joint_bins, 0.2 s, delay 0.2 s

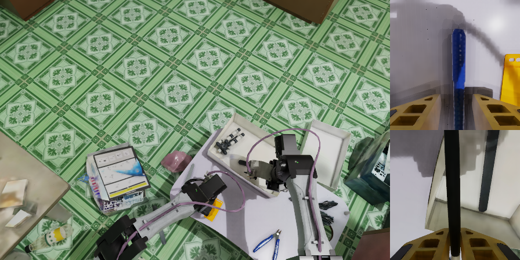R joints 10 126 121 -79 0 -76, 445 -234 402, 12 2 -99, 99 -8 11, 8. L joints -43 131 100 -49 -5 -21, 356 -4 274, 18 -5 -98, -37 -93 -2, 27. Camera 159 -15 1321, 42 7 -91, 17 -99 0

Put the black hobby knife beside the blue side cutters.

129 112 103 135 127 113 14 127 117 121 124 128 120 76
